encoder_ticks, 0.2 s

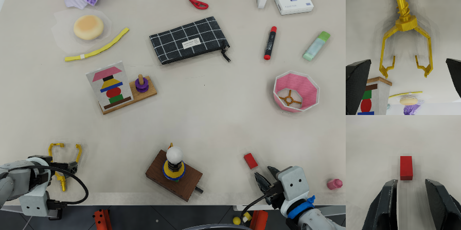R joints -51 -96 123 -34 53 -46 -33, 200 -203 33, 84 25 -48, 29 -96 1, 33. L joints -91 99 -101 -9 76 -43 -2, 286 270 56, 41 -9 -91, 21 98 0, 82. Camera 76 32 671, 43 -7 -90, -15 -99 0
1472,954,3444,1666,2655,1520,1672,33,1013,3177,903,1948,2911,1559,2025,82

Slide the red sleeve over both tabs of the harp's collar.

1463,995,3441,1673,2682,1537,1657,33,1061,3112,888,1989,2911,1626,2014,83
